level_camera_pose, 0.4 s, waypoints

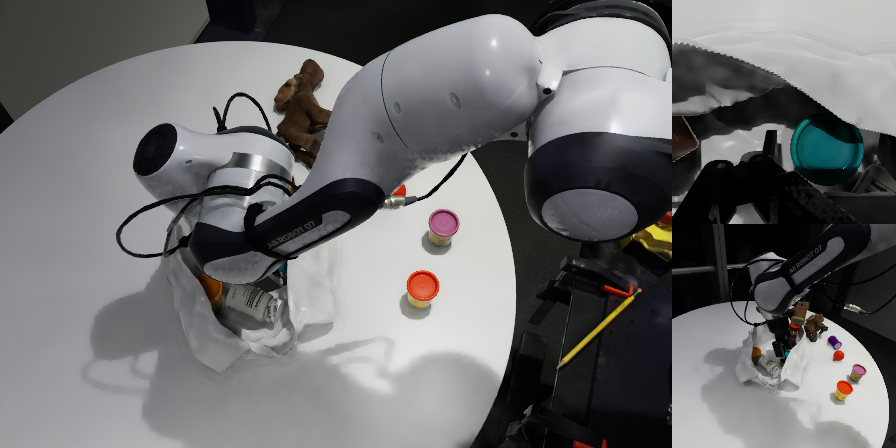R -89 915 448, 35 94 5, 21 -3 -98, 71. Camera 972, 0 87 49, 100 0 0
R478729362535594505521497402071

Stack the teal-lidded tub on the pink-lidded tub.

R476730363534594507521500402027
